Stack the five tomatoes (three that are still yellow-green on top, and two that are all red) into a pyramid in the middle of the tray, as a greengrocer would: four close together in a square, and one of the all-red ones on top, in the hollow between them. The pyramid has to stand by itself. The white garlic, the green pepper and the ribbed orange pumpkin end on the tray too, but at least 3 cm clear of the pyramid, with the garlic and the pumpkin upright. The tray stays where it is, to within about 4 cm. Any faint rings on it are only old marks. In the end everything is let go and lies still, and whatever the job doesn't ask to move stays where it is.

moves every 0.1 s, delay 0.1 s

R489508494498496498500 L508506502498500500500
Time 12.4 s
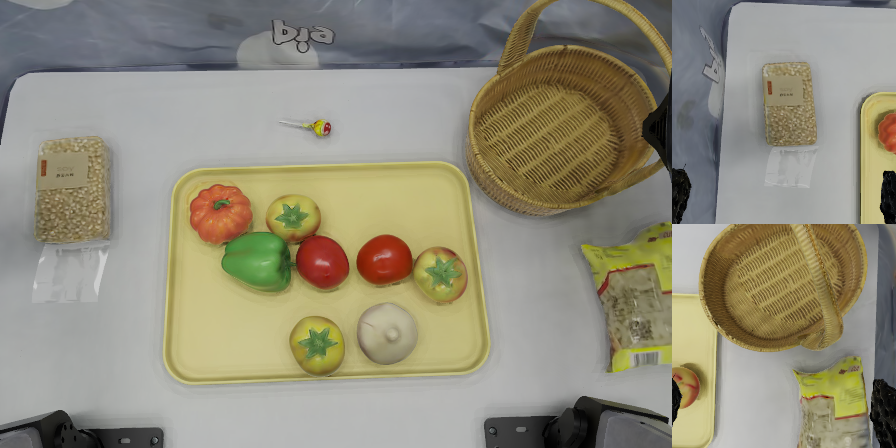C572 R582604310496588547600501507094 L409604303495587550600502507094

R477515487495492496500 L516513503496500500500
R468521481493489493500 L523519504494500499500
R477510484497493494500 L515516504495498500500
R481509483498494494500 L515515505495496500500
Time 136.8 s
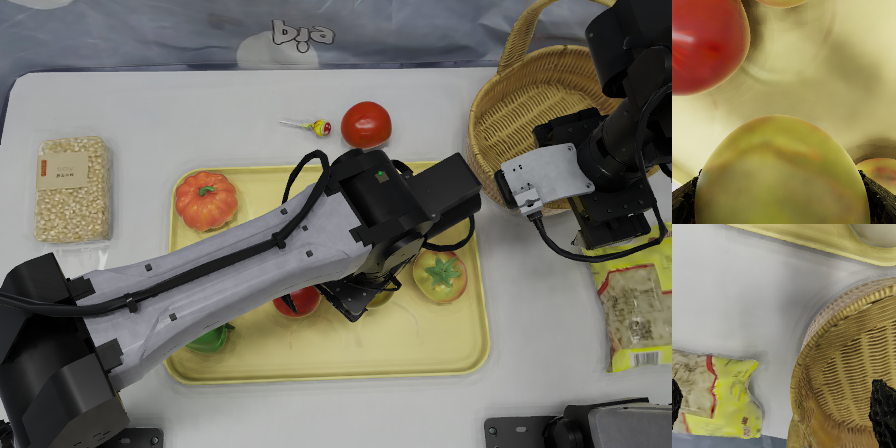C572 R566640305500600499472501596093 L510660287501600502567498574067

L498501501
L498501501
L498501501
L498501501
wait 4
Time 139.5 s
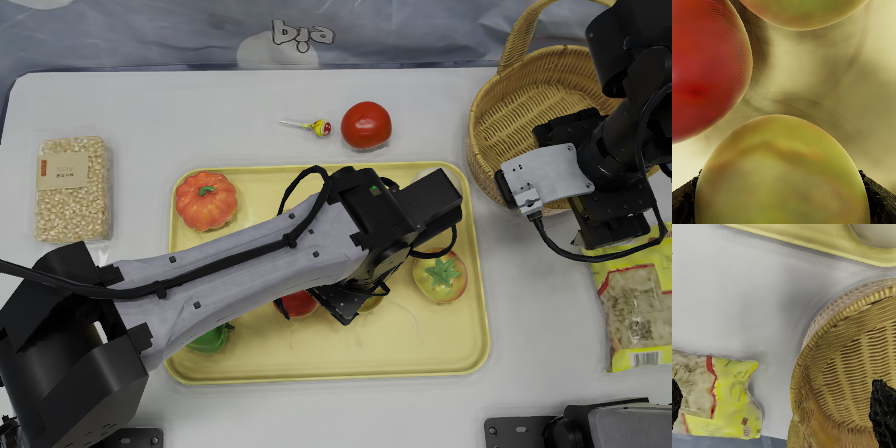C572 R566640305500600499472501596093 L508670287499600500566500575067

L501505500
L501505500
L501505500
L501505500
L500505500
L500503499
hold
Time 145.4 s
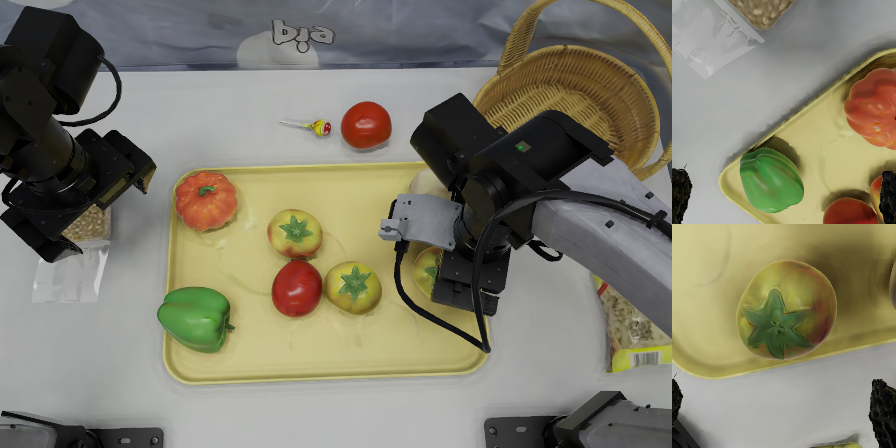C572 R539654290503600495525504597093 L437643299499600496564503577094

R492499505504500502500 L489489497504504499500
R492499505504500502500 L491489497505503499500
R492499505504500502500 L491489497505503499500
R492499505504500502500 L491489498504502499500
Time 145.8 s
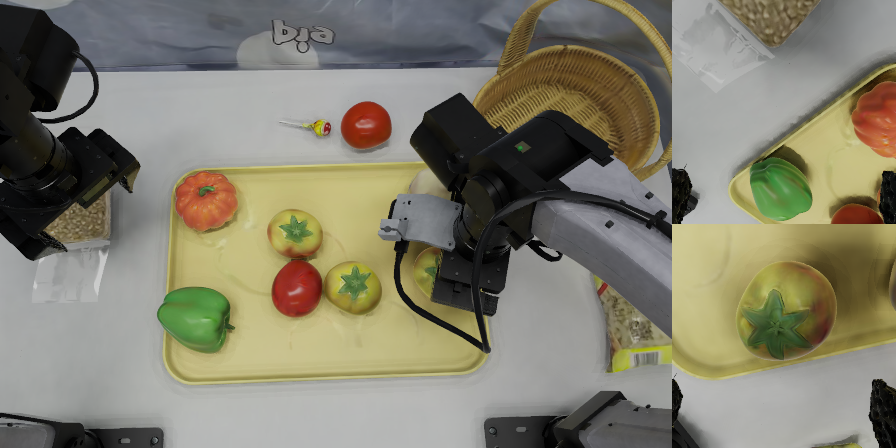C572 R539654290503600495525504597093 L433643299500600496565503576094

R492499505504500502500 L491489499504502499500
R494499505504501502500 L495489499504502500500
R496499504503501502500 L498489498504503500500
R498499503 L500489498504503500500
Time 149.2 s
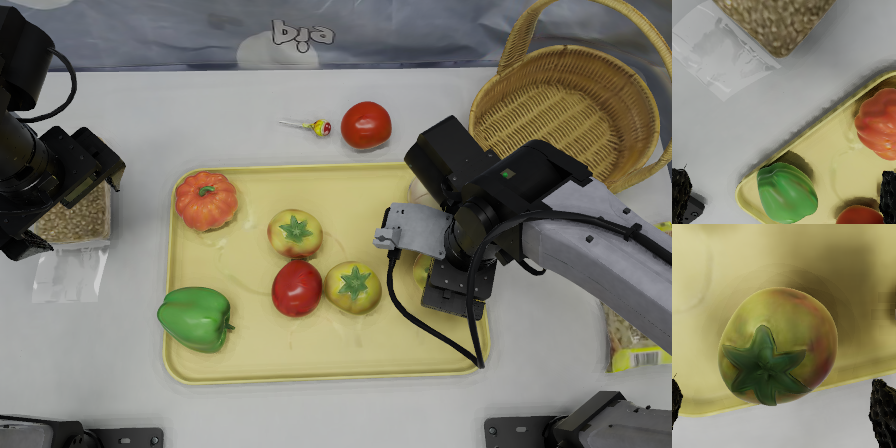C572 R537663291500600500525500597094 L430642299500600498566501575094

R497525500 L500494499
R497521501 L500494499
R497519501 L500494499
R497518499 L500494499
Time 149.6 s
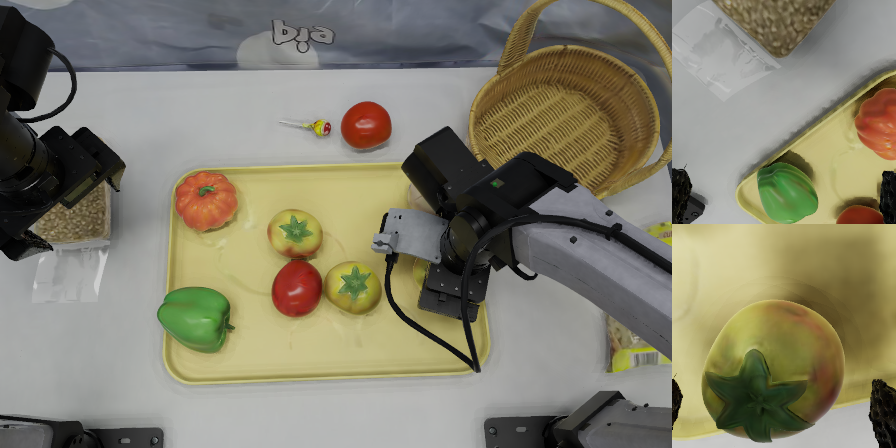C572 R537668292500600501525499597094 L430642299500600498566501575094

R498518498497500498500 L500495499
R498518498497500498500 L500497499
R498516498497500498500
R499513497497500498500
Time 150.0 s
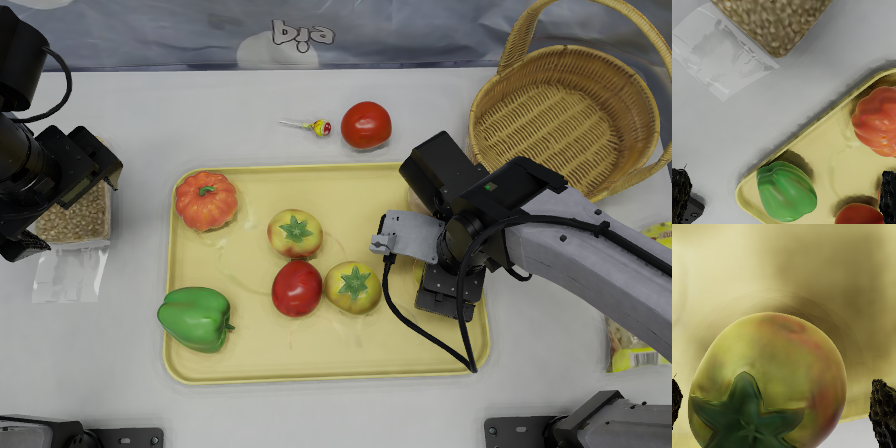C572 R537671292500600501525499597094 L430641299500600500566500575094

R499511497497500498500
R499510496497499498500
R500510496497499498500
R500510495497499498500
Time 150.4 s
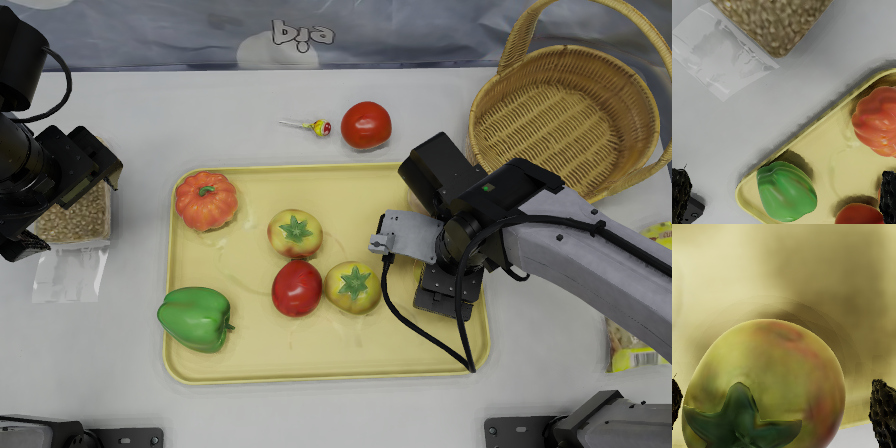C572 R537671292499600502525499597094 L430641299500600500566500575094

R500509495497500498500
R500509495497500498500
R500508496497500498500
R500508496497499498500
R500508496497499498500
R500508496497499498500
R500508496497499498500
R500508496497499498500
R500507496497500498500
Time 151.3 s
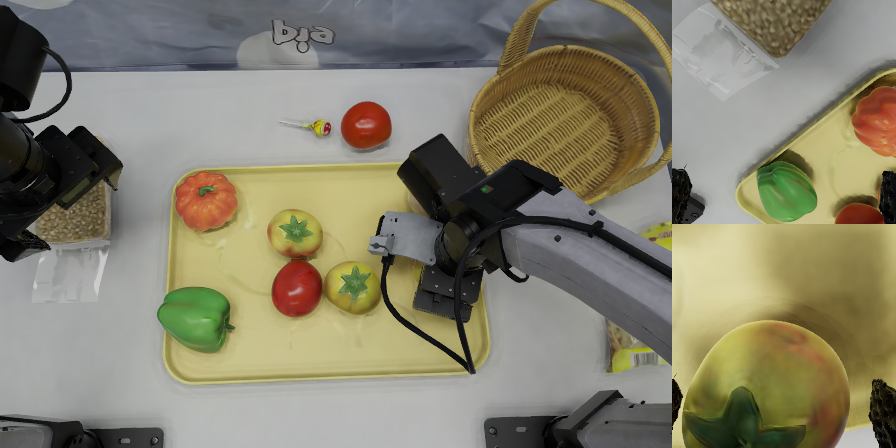C572 R537672292500600501525499597094 L430641299500600500566500575094

R500505497
R500503498
hold
hold
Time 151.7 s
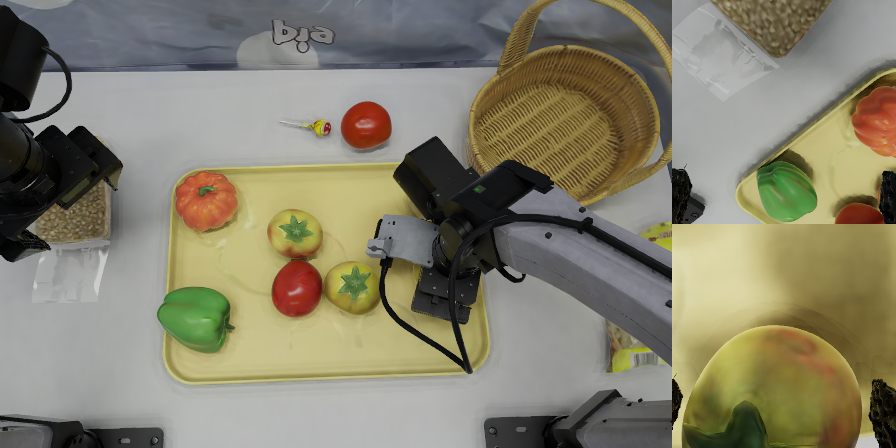C572 R537673291501600499525500597094 L430641299500600500566500575094

hold
R501502499
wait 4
R500500500500500500495
R500500500500500500495
R500500500500500500490
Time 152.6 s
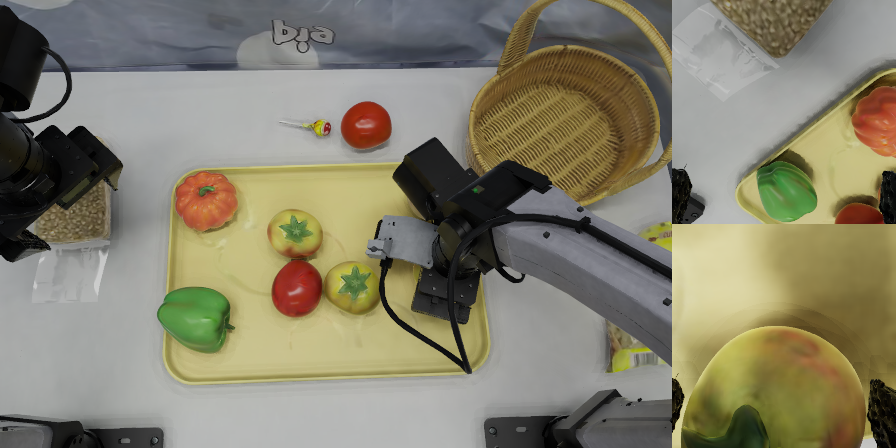C572 R537673291501600499525501597091 L430641299500600500566500575094

R500500500500500500490
R500500500500500500490
R500500500500500500490
R500500500500500500490
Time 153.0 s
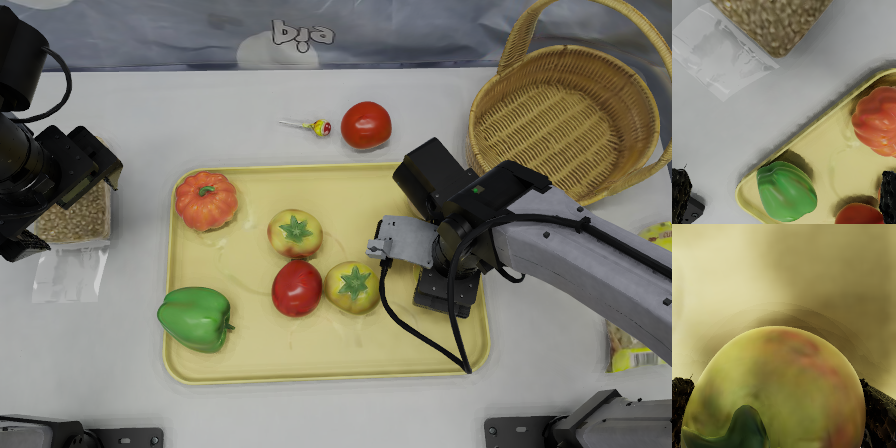C572 R537673291501600499525501597074 L430641299500600500566500575094

R500500500500500500490
R500500500500500500490
R500500500500500500495
R500500500500500500495
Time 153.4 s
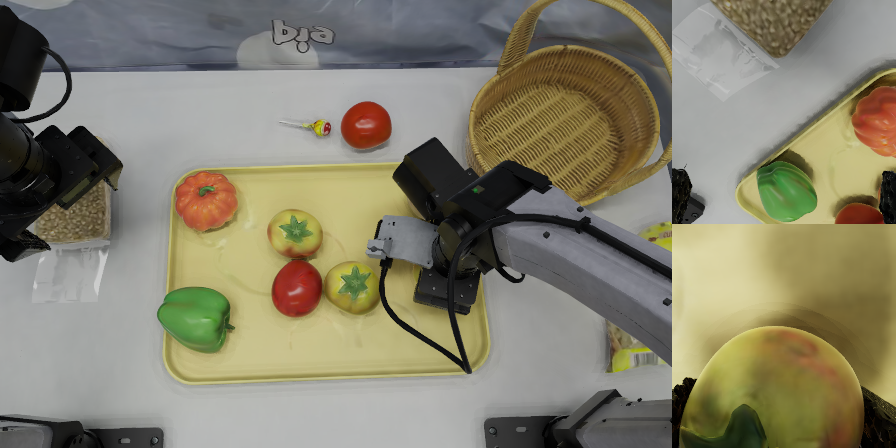C572 R537673291501600499525501597070 L430641299500600500566500575094

R499477500500500500495
R499453501500500500505
R495443502500492500500
R494442502500484500500
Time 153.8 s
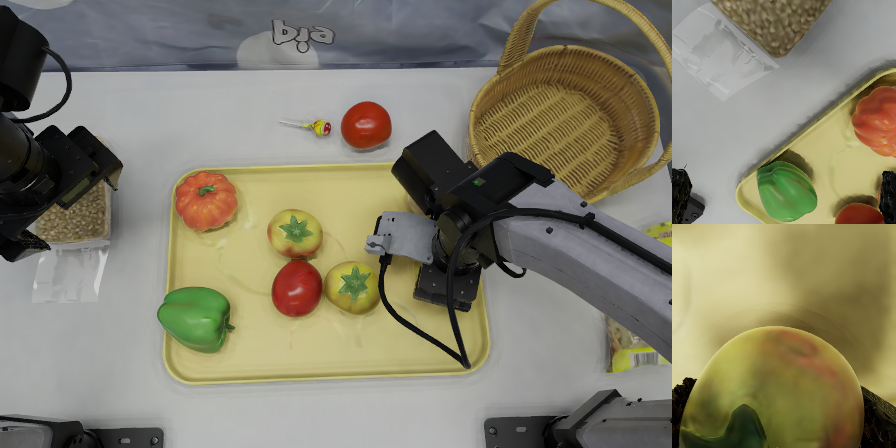C572 R536669292501600499525501597070 L430641299500600500566500575094

R494452498499477499500
R494460496498473498500
R488467499498470497500
R484474502497469497500
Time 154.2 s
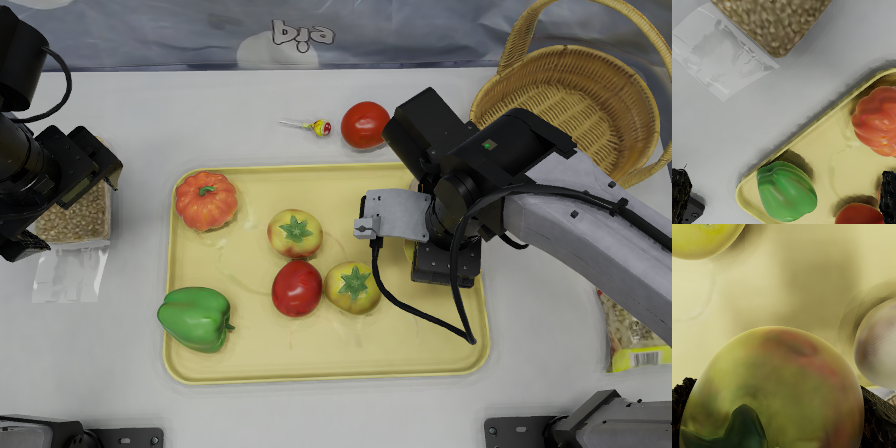C572 R531655296499600502508498600070 L430641299500600500566500575094

R481483505497469496500
R480487506497469497500
R479490507498468497500
R478491508499468498500
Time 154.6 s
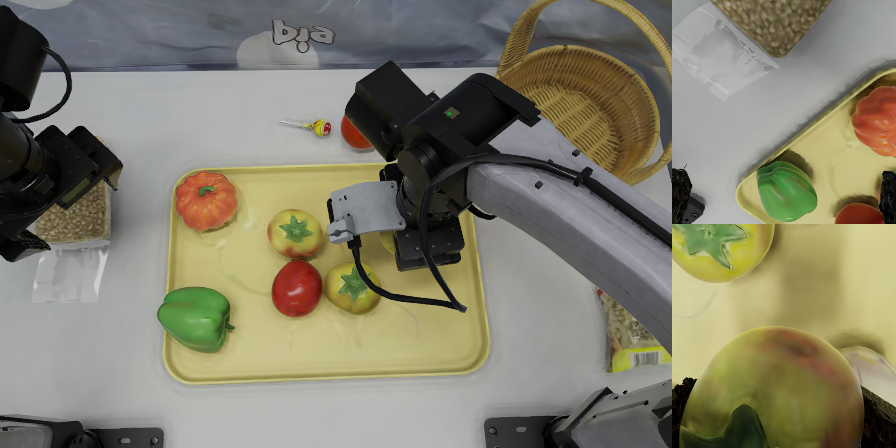C572 R522651300500600500477499597070 L430641299500600500566500575094

R477495508499468498500
R477498509499469498500
R479502509499469498500
R482504507499471498500
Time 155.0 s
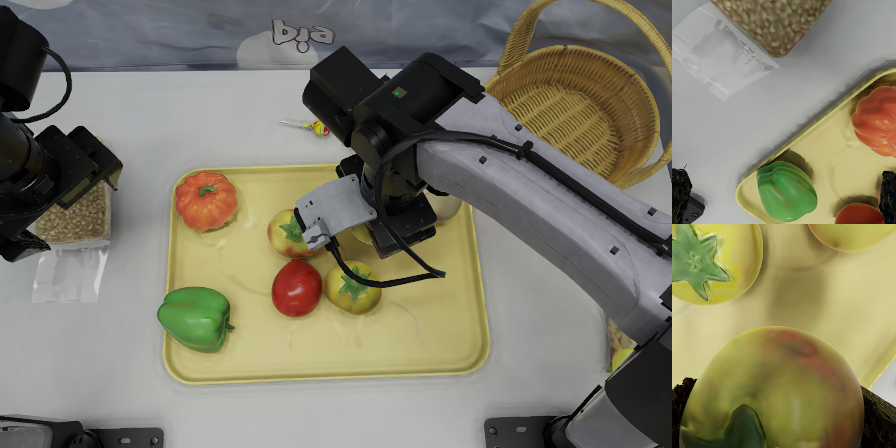C572 R513652304500600500451500587070 L430641299500600500566500575094

R488503504499476498500
R492504503499481499500
R495504503500485499500
R495505503500488500500
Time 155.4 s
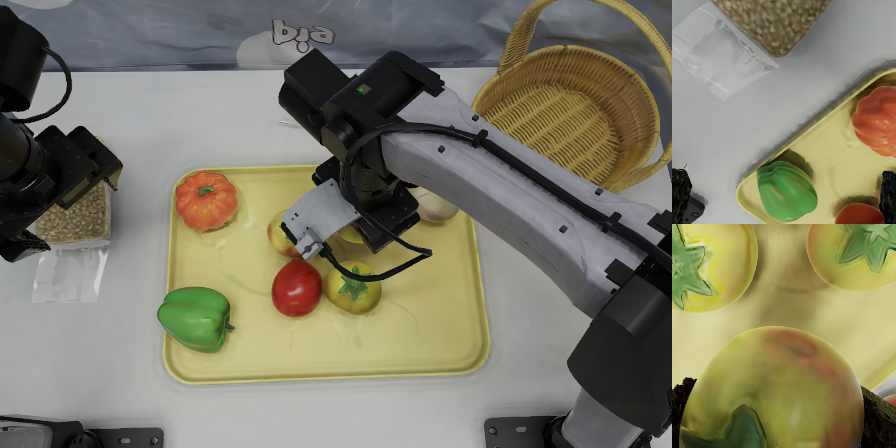C572 R510656305502600498436502577070 L430641299500600500566500575094

R495505503501490500500
R494506503501491501500
R495507502501491500500
R496509502500491500500
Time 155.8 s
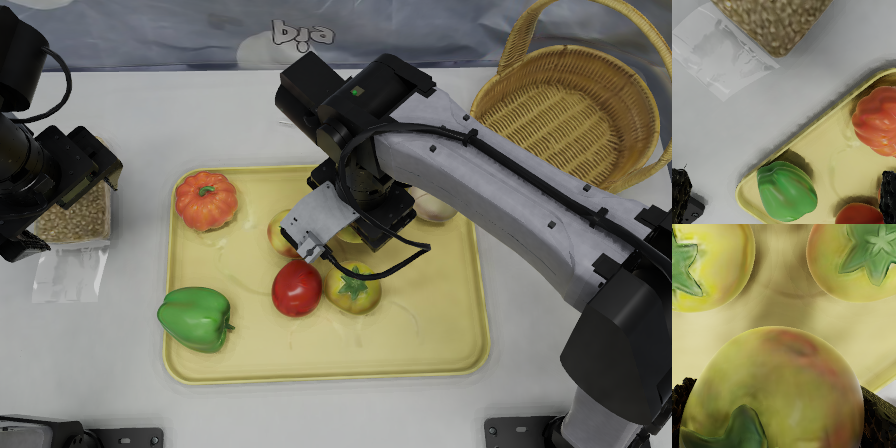C572 R509657305501600499432501573070 L430641299500600500566500575094

R498509501500492499500
R499507500500493499500
R499503500500495499500
R500502500500496499500
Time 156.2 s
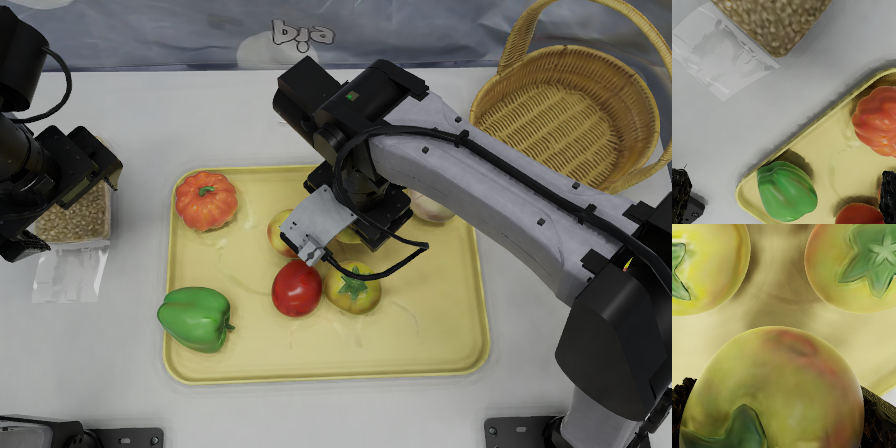C572 R508659306501600499428501570070 L430641299500600500566500575094

R500501500500496499500
R500501500500496499500
R500501500500497499500
R499510497500497499500
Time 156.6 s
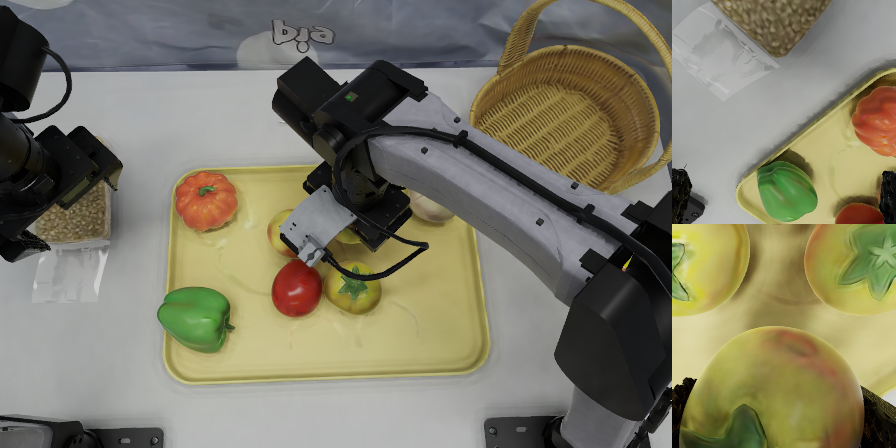C572 R508659306501600499428501569070 L430641299500600500566500575094

R499517496500497499500
R499521495500497499500
R498514498
R497512501
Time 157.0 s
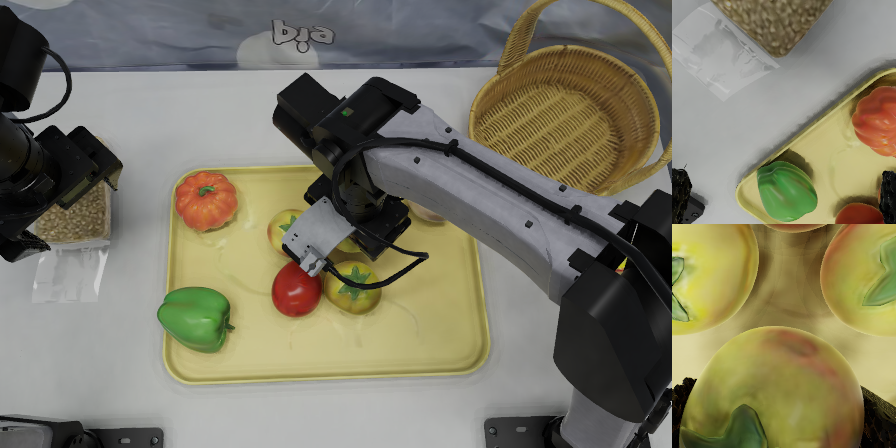C572 R508664304502600498427502568070 L430641299500600500566500575094

R498511502
R499512501
R499512501
R499511501
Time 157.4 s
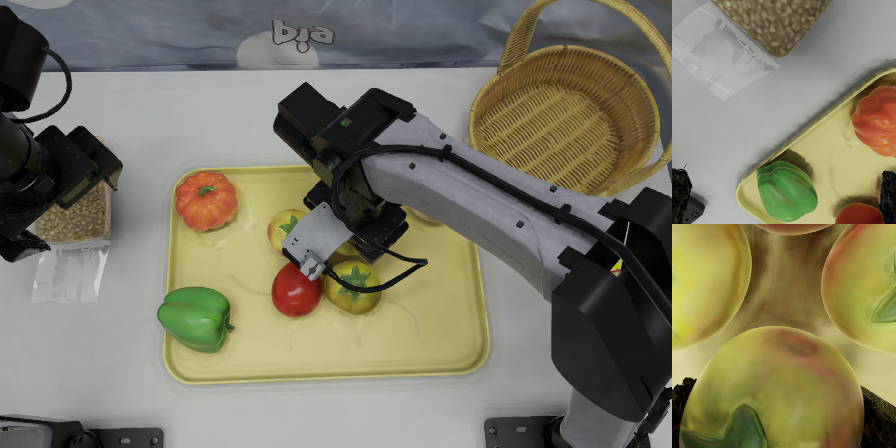C572 R508668304501600499427501568070 L430641299500600500566500575094

R500510501
R500510500
R500507500
R500505500
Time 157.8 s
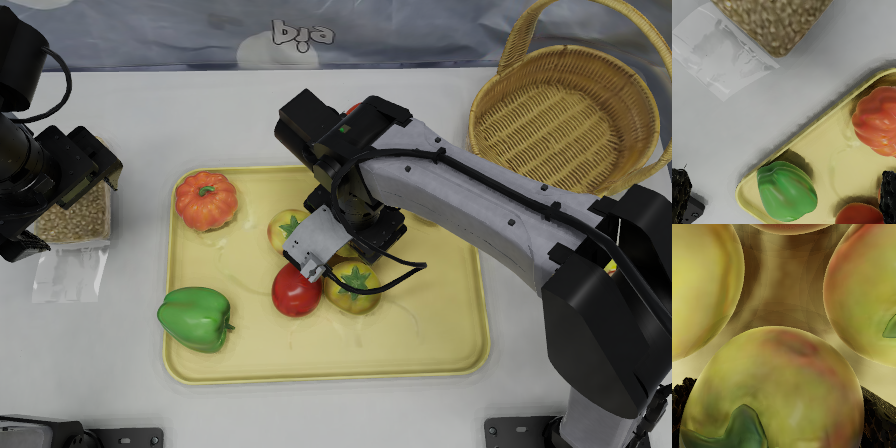C572 R508670304501600500427501568070 L430641299500600500566500575094

R500503500
R500502500
R501502499
R501502499
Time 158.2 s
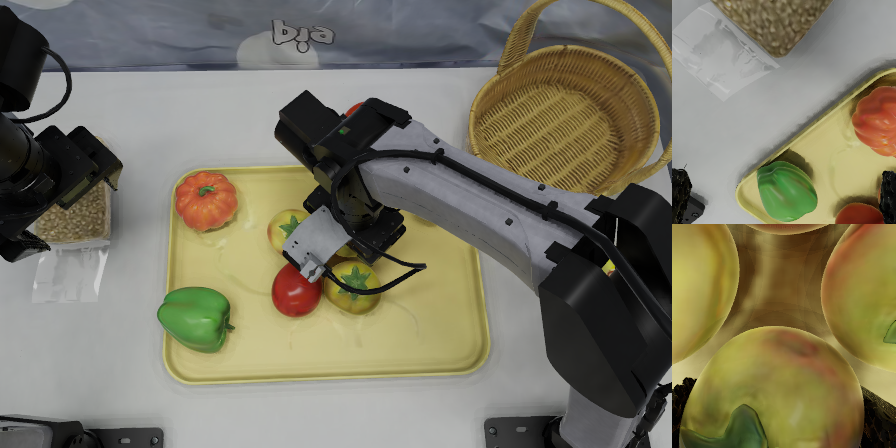C572 R508671305501600500427501568070 L430641299500600500566500575094

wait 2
R500503498
R499506497
R499508497
R500508498
R500506500
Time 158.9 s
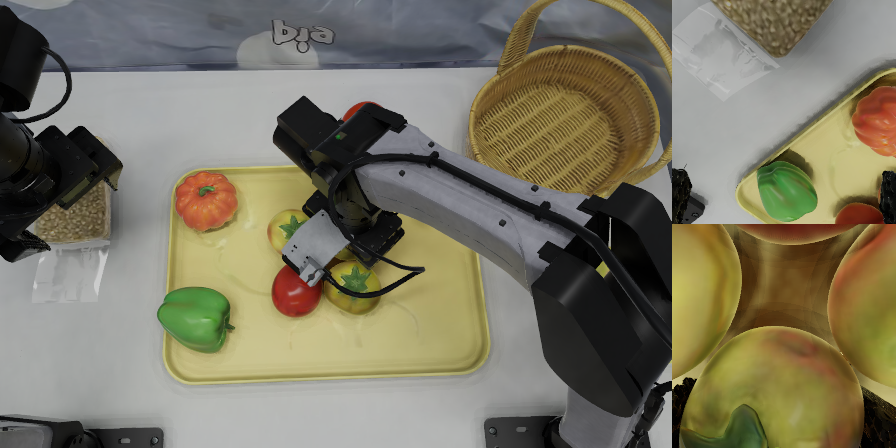C572 R507673304501600499426501568070 L430641299500600500566500575094

R500504501
R500503501
R500503501
R500503501500499500525
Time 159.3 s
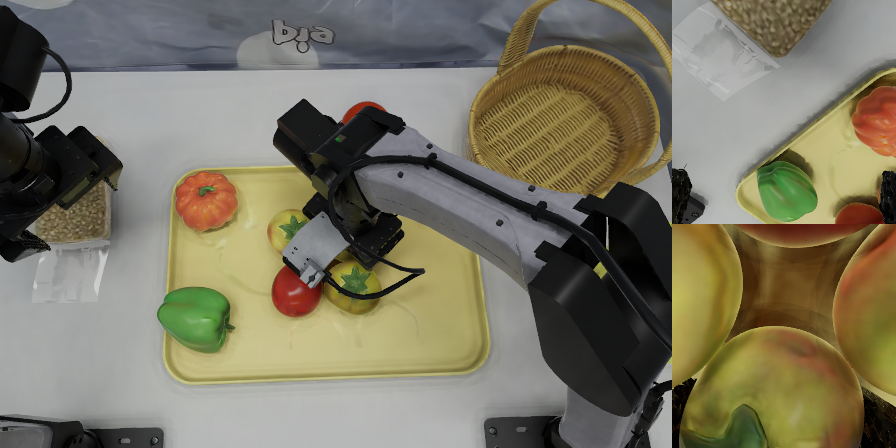C572 R508673304501600499426502568070 L430641299500600500566500575094

R500503501500499500525
R500502501500499500515
hold
hold
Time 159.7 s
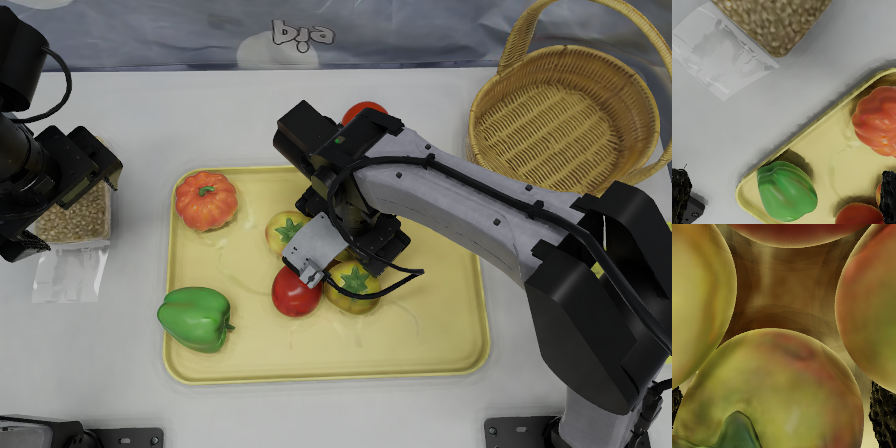C572 R507674304501600500426501568093 L430641299500600500566500575094

hold
R501475500
R501452500
R502430507501504500500
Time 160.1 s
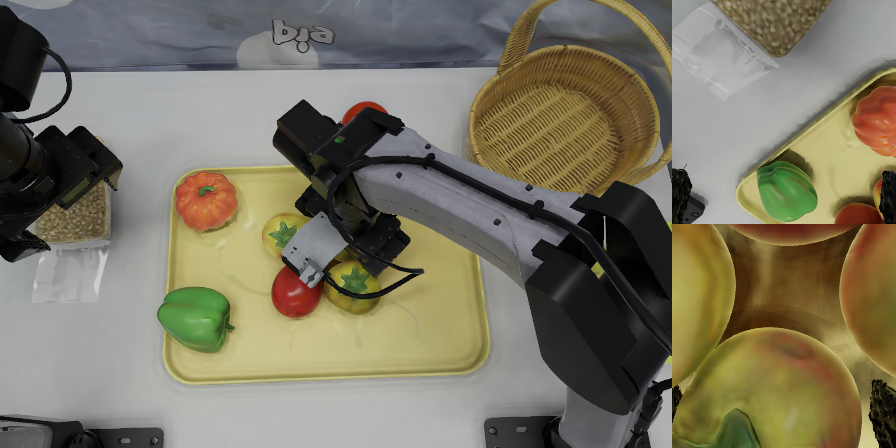C572 R507673304501600500426501567093 L430641299500600500566500575094

R506419513502508501500
R514432519501511500500
R521449525500512499500
R525464530499513497500
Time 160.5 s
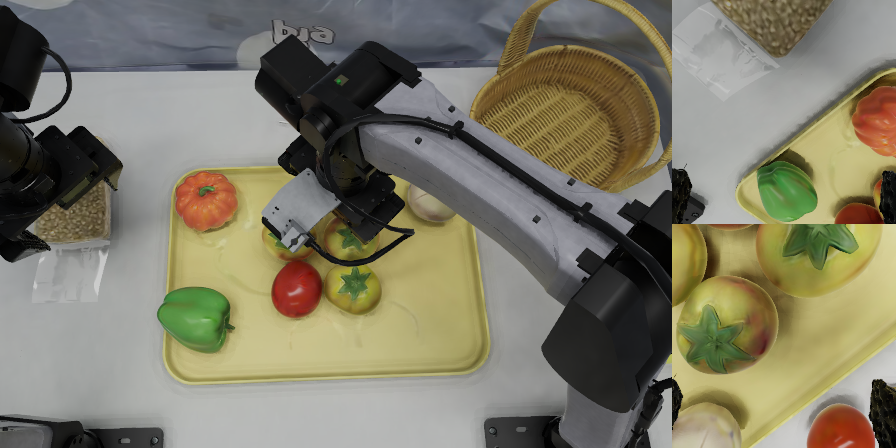C572 R503650313495600506430492571093 L430641299500600500566500575094

R521481520497510496500
R518492522497510496500
R518495526498510497500
R517493538500511499500
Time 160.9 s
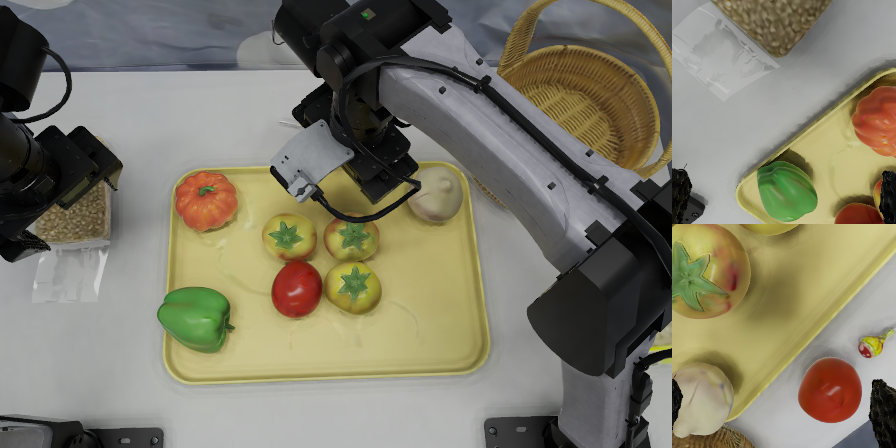C572 R506647321496600505435493575093 L430641299500600500566500575094

R516493532500510499500
R516496531501510499500
R515498531501509500500
R515500535502510501500
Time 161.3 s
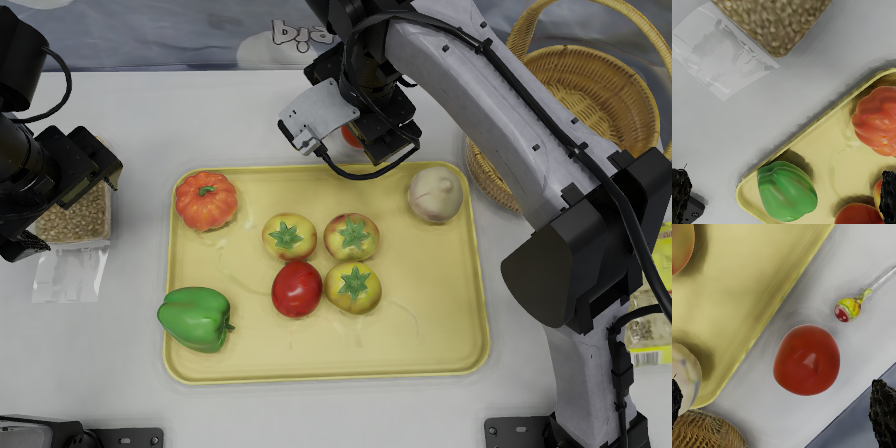C572 R508647333494600508441490580093 L430641299500600500566500575094

R516500531502510501500
R515505522500509500500
R510508514499507499500
R508509511499506499500
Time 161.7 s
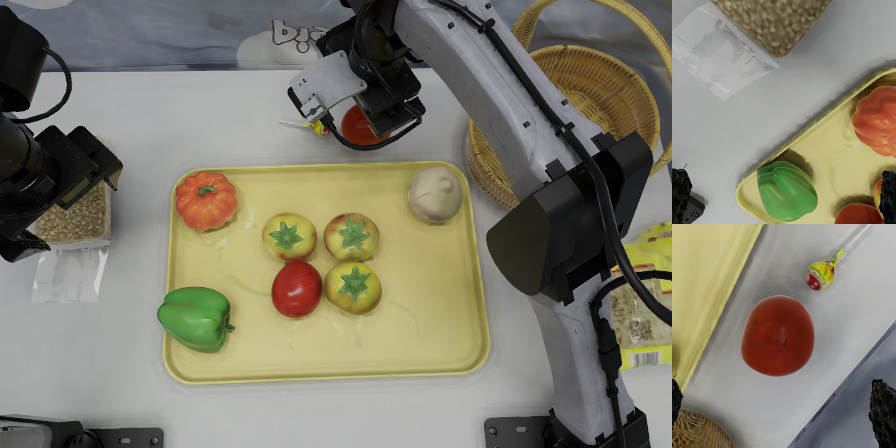C572 R510650342493599511447487584093 L430641299500600500566500575094

R508509510499506499500
R509506511500506500500
R508503512501506500500
R507502513502506501500
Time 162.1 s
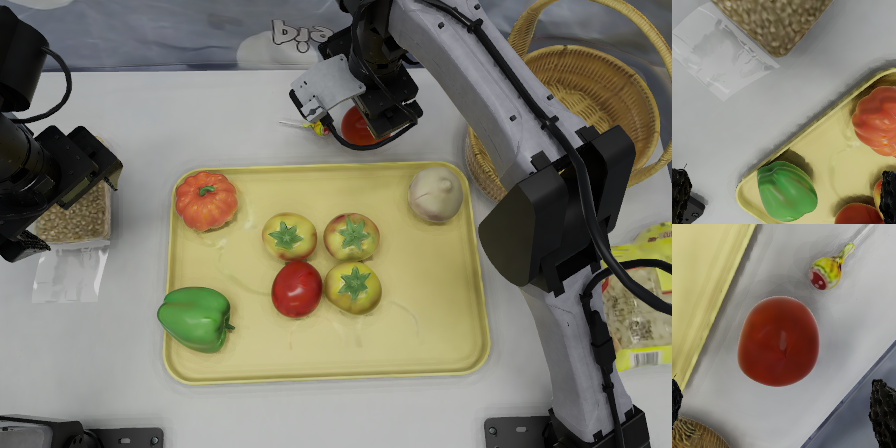C572 R511654344495600508448491585093 L430641299500600500566500575094

R505502514502506501500
R505502514502506501500
R505502514502506501500
R506500512502505501500
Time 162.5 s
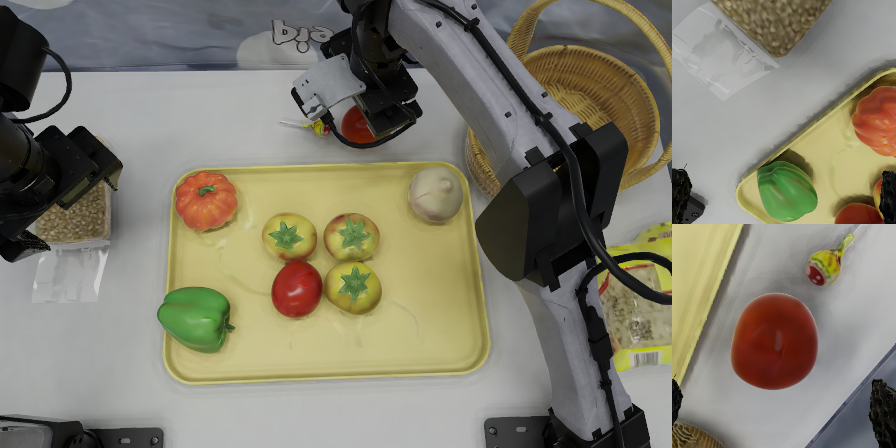C572 R511657345496600507450491586093 L430641299500600500566500575094

R505496510503504501500
R504494510503504502500
R504494510503504502500
R504494509503504501500
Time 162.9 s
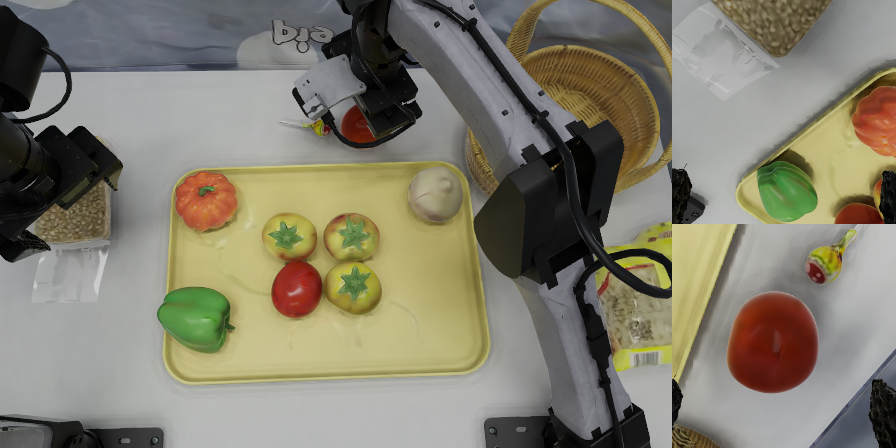C572 R511658346496600507450492586093 L430641299500600500566500575094

R504494508503504501500
R504494508503504501500
R504494508503504501500
R505494508503504501500
R505494508502504501500
R505494507502503501500
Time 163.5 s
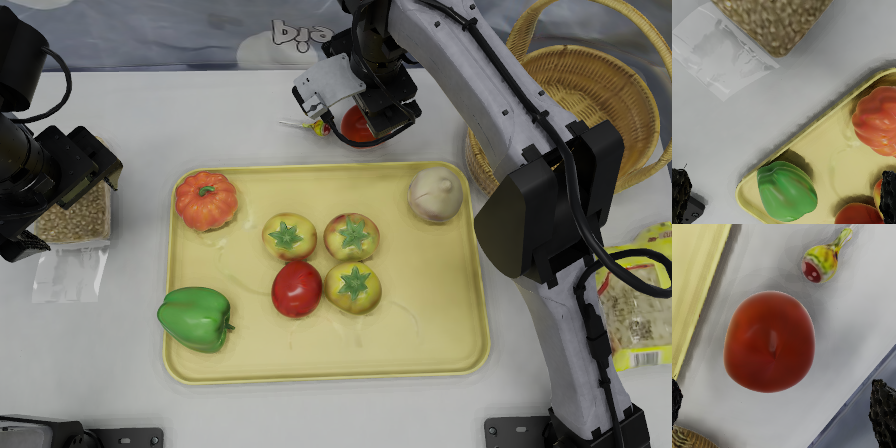C572 R511658346495600508451491587093 L430641299500600500566500575094

R504494506502503501500
R504495504502503501500
R503495504501503501500
R504496504
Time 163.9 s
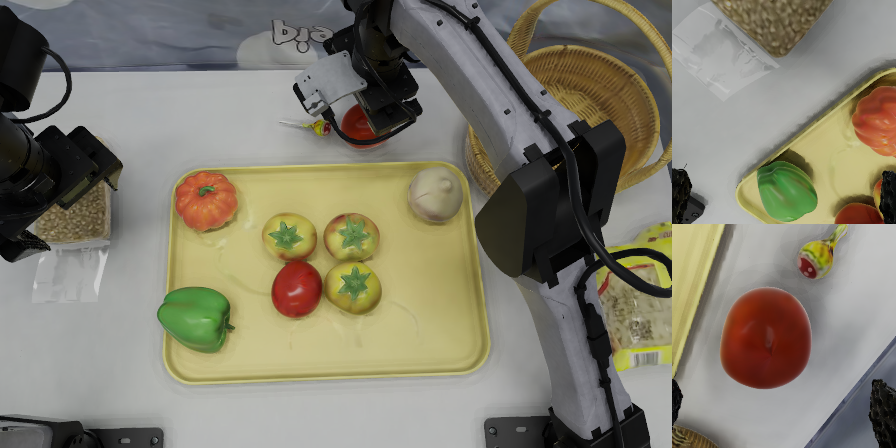C572 R512657347495600509451490587093 L430641299500600500566500575094

R504495504
R504494504
R504494504
R503494504
R503494504
R504495503
R504496502
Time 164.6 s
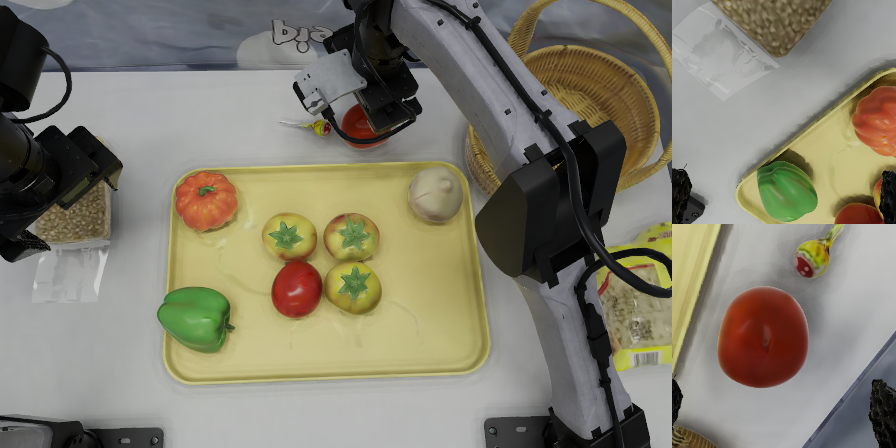C572 R511657347495599509452489587093 L430641299500600500566500575094

R504497502
R504497502
R504497502
R505512501497502498495
R505524501495502497495
R506533500493502496492
R506526501494502496495
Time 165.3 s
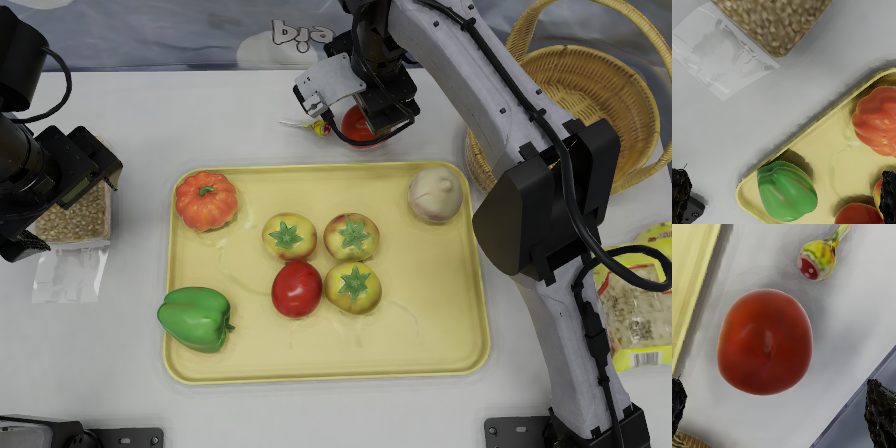C572 R512662347497600505452494587087 L430641299500600500566500575094

R505521501496502497500
R504515502498502498500
R505512502
R505515502498502498500
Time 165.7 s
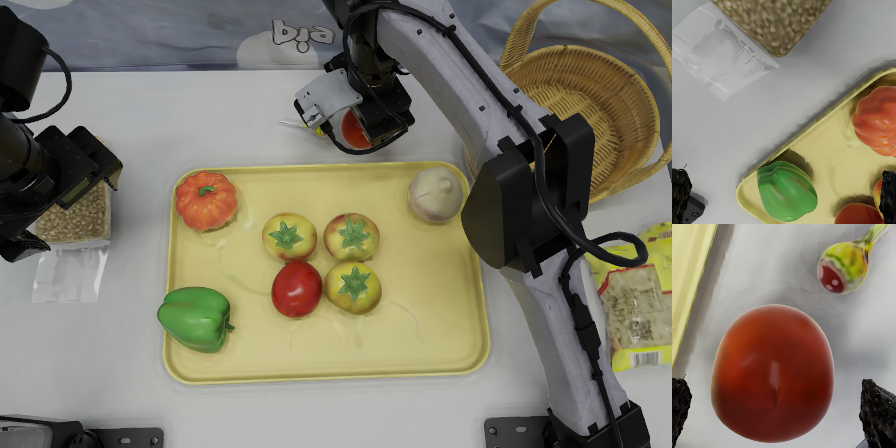C572 R512668347499600502452498587084 L430641299500600500566500575094

R505515502498502498500
R504511503
R503509504
R504509503499502499500
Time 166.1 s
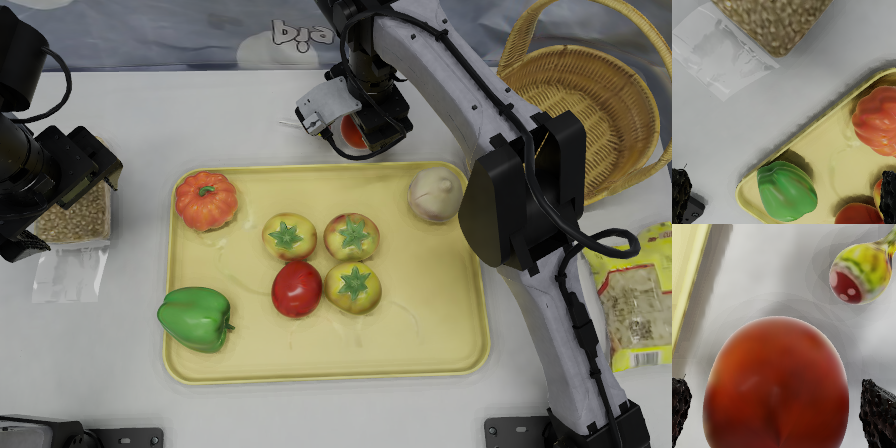C572 R512673346500600500452500587084 L430641299500600500566500575094

R504510502
R504509502
R504505503
R504503503
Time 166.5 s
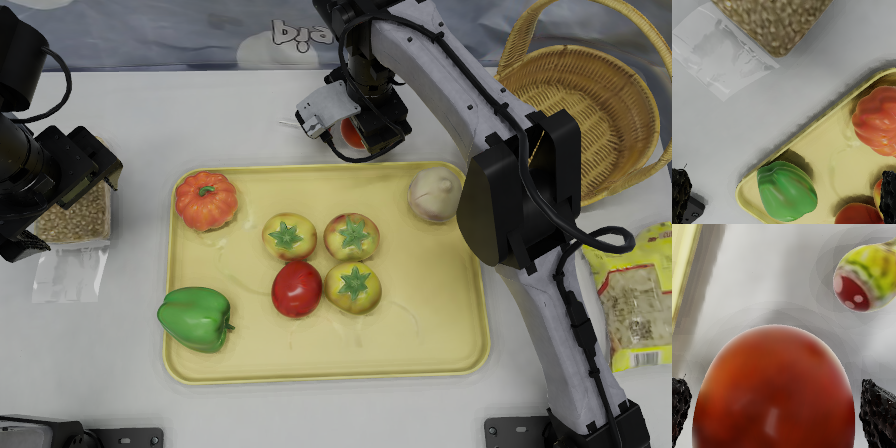C572 R512675346501600499452501587084 L430641299500600500566500575094

R504502502
R504502502
R504502502
R504502502
R504502502
R504502502
R504502502
R504502502
R504501502
R503499502
R503498502
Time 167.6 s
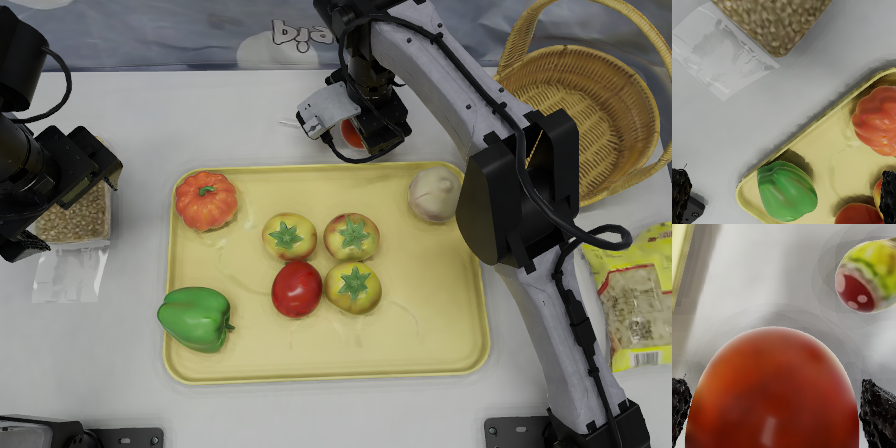C572 R512676347501600498452502588084 L430641299500600500566500575094

R502498502
R502498502
R502498502
R502498502
R502497502
R502498502
R502498502
R502498502
R502498502
R502498502
R502498502
R502498501
R502498500
R502499499
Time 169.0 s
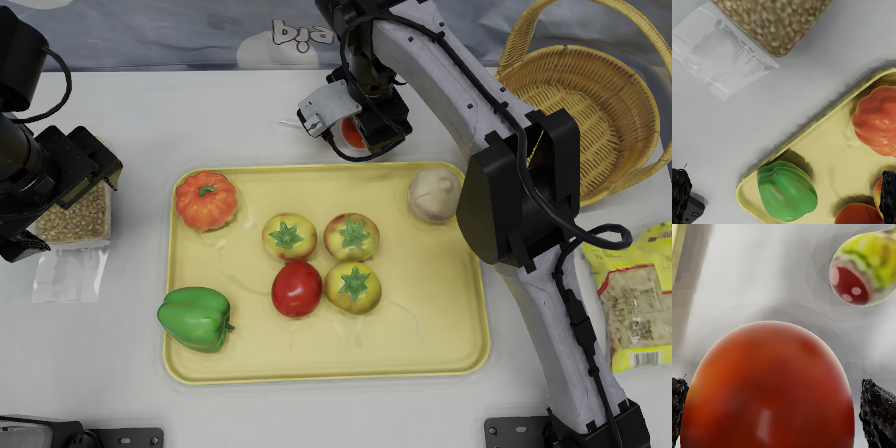C572 R513676347501600499453501588084 L430641299500600500566500575094

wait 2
R501499499500500499495
R501499499500500499495
R501499499500500499490
R501499499500500500490
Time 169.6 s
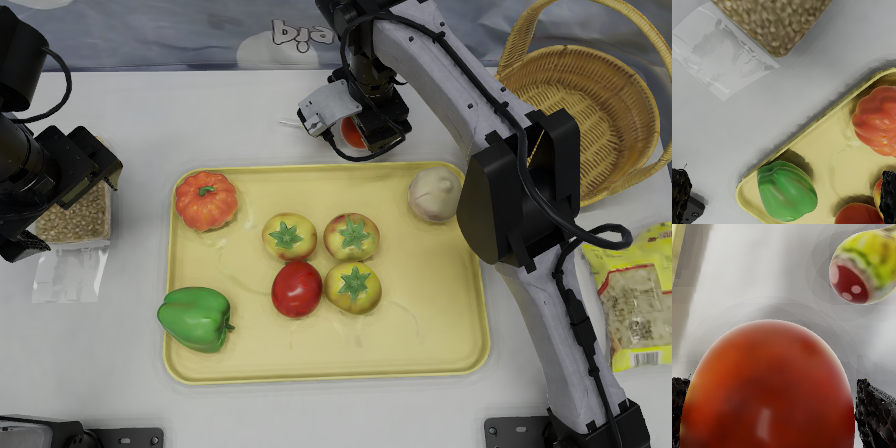C572 R513676347501600499453501588078 L430641299500600500566500575094

R501499499499500500490
R500499499499500500490
R501499499500500500490
R502499498499500499490
